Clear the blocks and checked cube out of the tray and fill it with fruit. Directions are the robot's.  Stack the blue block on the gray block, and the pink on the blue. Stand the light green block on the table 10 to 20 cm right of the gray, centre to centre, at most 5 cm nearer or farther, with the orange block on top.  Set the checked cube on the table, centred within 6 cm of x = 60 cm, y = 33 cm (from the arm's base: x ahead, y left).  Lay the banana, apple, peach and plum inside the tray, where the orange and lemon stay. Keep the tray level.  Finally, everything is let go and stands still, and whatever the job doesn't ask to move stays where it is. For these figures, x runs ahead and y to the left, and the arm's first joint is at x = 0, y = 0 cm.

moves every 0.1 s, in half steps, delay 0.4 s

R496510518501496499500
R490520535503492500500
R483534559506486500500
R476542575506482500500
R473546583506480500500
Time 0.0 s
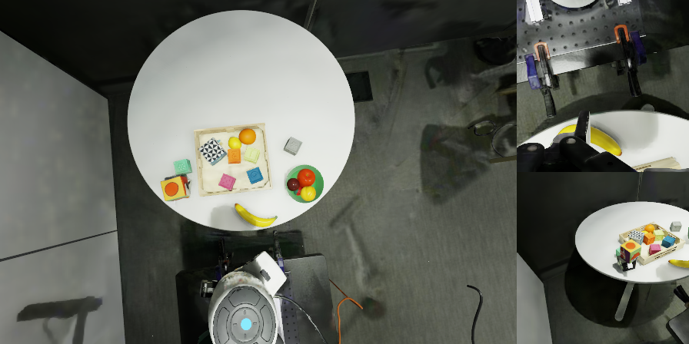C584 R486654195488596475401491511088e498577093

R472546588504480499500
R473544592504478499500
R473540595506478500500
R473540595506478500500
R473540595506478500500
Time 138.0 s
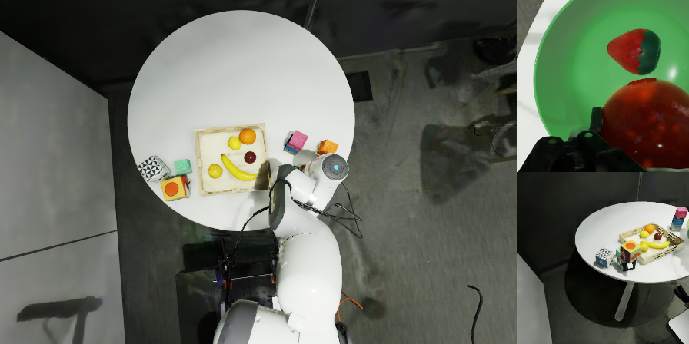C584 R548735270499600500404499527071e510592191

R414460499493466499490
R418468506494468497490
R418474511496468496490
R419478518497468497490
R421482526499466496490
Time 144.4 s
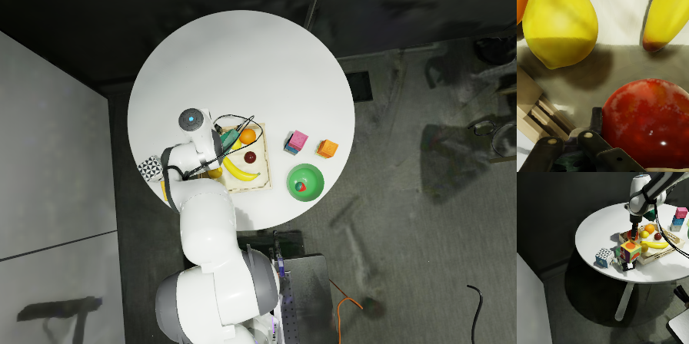C584 R454745302499600500442499418071e483614207

R499520507
R499512507504502501517
R497506508504502501517
R497502508506502500517
R497502508506502500511
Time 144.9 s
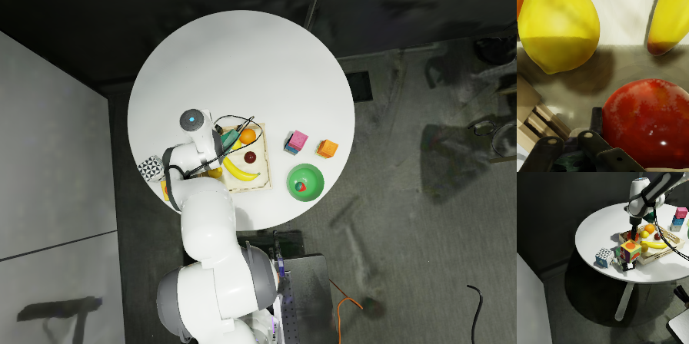C584 R455749302500600499442499418071e482617208

R499502507
R499502507
R499502507
R499502507
R499502507
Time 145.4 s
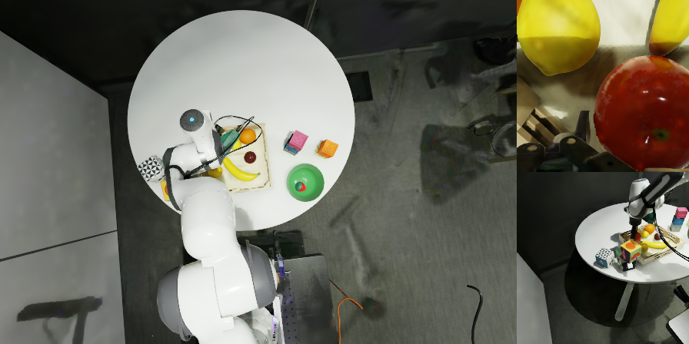C584 R455749302500600499442500419088e482617208

R497504506
R499504501
hold
R504474479497500500500
R510446462490500499500
R510406456490500499500
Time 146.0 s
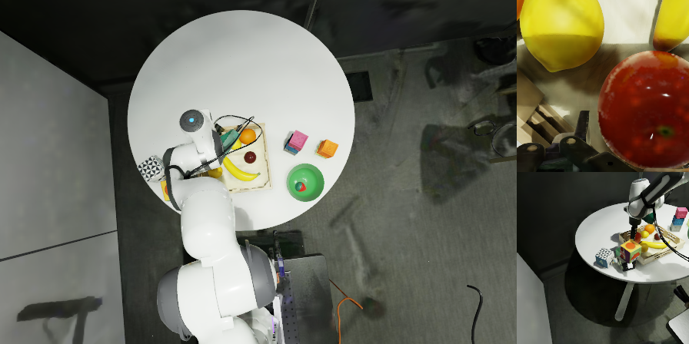C584 R454749303500600501441501419088e482617208

R511372449490500499500
R510346445492500500500
R510338436493500501500
R506342435494502503500
R504350436496502504500
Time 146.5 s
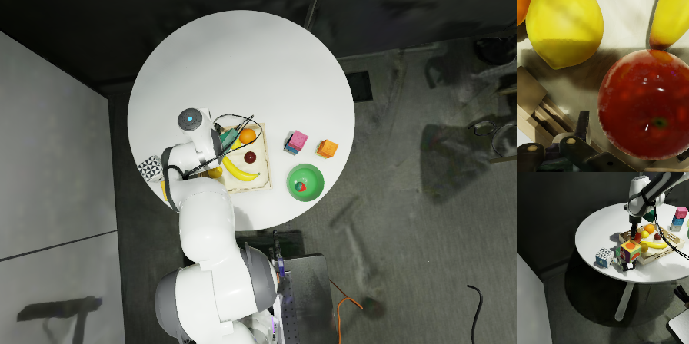C584 R455746303501600500441501419088e482616207

R501374442494502506500
R499398448496502507500
R499436453494500506500
R500468458494500506500
R500488460492500506500
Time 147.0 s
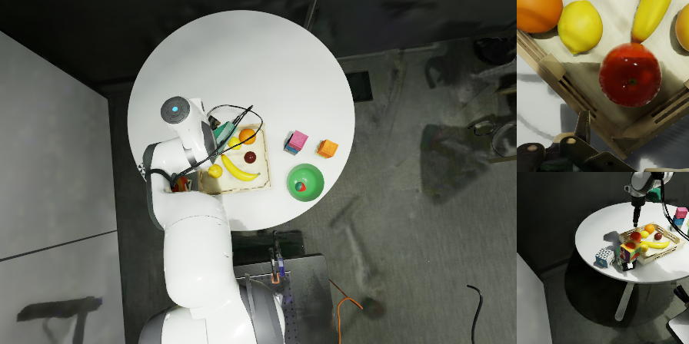C584 R456717301503600502442503419088e483598197

R500496463492500506500
R499494467493500507500
R497492469493500507500
R496490470494500506500
R494490472494500506500
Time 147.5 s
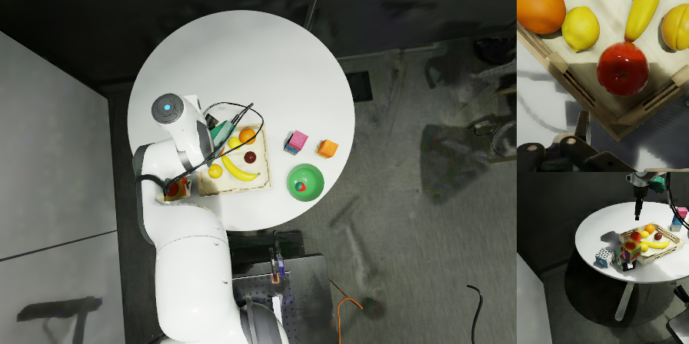C584 R456707299503600503441504419088e484592192

R494490472494500506500
R496490473494500506500
R496490473494500506500
R496490473494500506500
R496490473494500506500
R496490473494500506500
R497490475494500506500
R500490480
R501492487
R501496493
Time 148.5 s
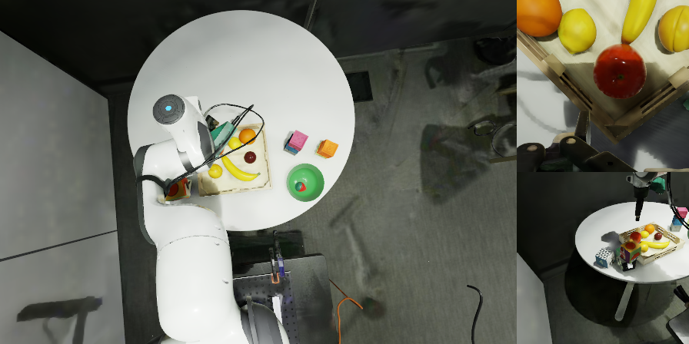C584 R456708298502600502441503419088e485592192

R500498494
R500500494
R500500494
R501500496
hold
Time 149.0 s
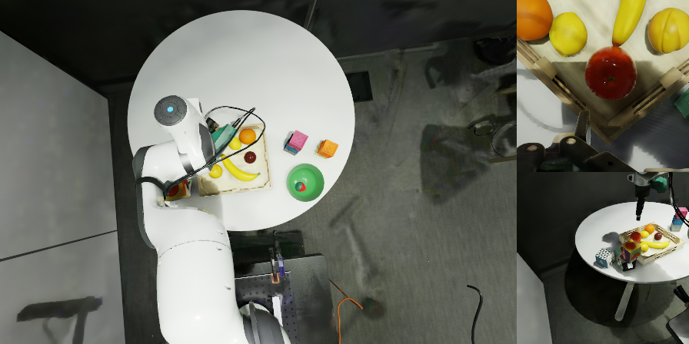C584 R455707295500600501440501420088e485590190

hold
hold
hold
hold
hold
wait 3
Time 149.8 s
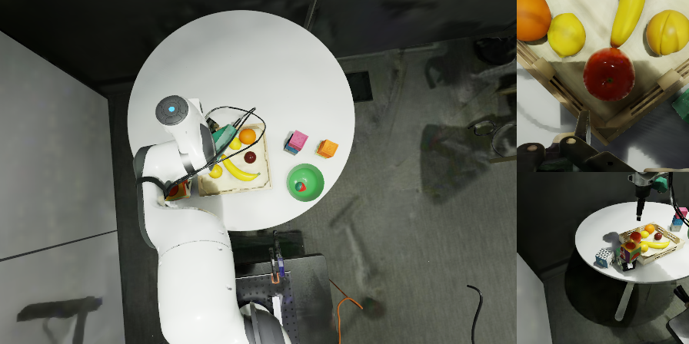C584 R456707295500600500441500419088e486590190

hold
hold
hold
hold
hold
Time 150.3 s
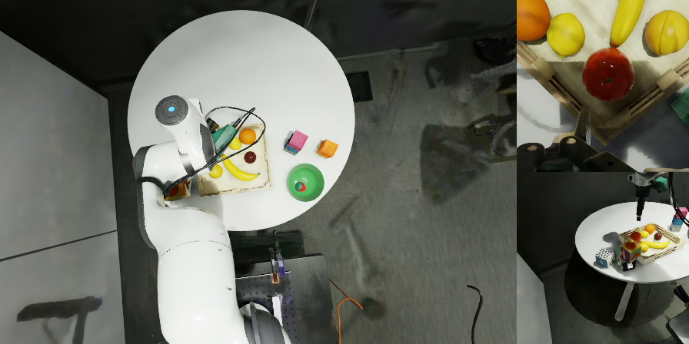C584 R456707295500600500441500419088e486590190

hold
hold
hold
hold
hold
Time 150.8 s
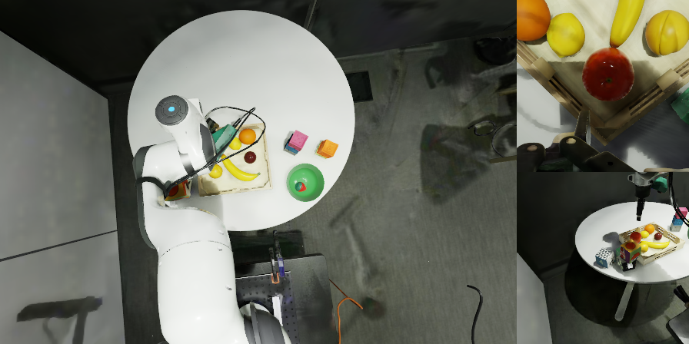C584 R456707295500600500441500419088e486590190

done
